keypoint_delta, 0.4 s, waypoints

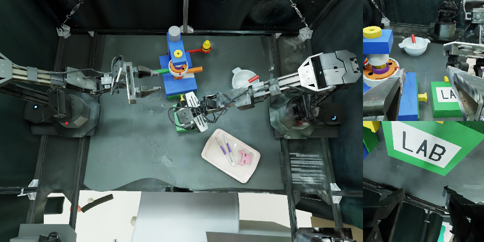R 1 888 263, -66 75 -7, 38 25 -89, 59. L -81 771 367, 98 11 15, 16 -8 -98, 51. Camera 983, 1 96 27, 100 -1 0

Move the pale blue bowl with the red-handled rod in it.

R512478578519516502539528534 L484538570496520525494503503
